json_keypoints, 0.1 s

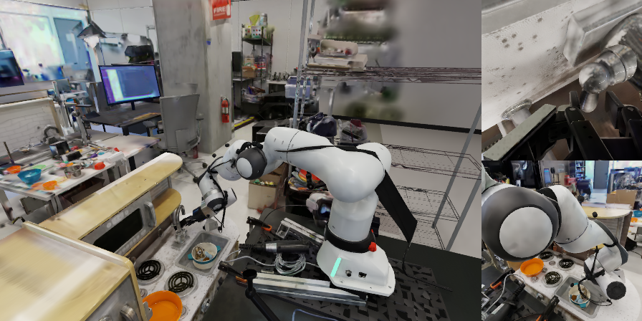R 758 -112 55, 71 46 -53, -15 84 53, 33. Camera 40 661 894, 39 -82 -42, -90 -43 0
{"arm": {"points": [672.7, -167.0, 118.0, 762.3, -134.0, 40.7, 754.3, -89.6, 68.6]}}

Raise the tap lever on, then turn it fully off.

{"arm": {"points": [673.3, -167.6, 115.6, 762.2, -134.0, 37.7, 754.1, -89.8, 65.4]}}
